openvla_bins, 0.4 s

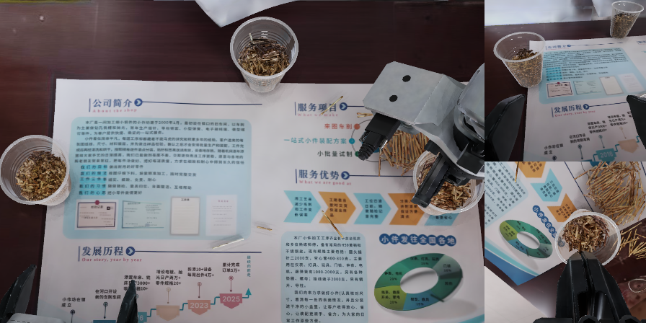R 181 11 667, 2 30 95, 54 -80 24, 1. L -139 105 658, 16 -78 60, 99 16 -5, 81. Camera 742, 0 -28 -96

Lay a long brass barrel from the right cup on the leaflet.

67 138 144 132 100 96 0 128 128 128 128 128 128 255
